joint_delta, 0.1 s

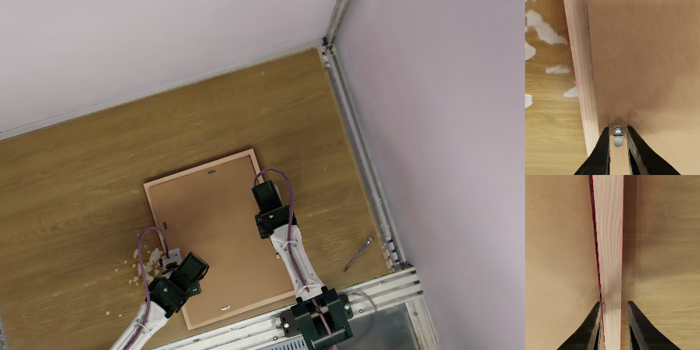R joints 6 100 62 -53 0 6, 286 -274 33, -4 0 -100, 0 -100 0, 13. L joints -55 114 81 -62 0 -57, 198 23 41, -5 7 -100, 4 -100 -7, 6. Camera 331 -248 1233, 8 -2 -100, -29 -96 0

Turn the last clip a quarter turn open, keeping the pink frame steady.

R504541484514504499499 L496437451498484485494
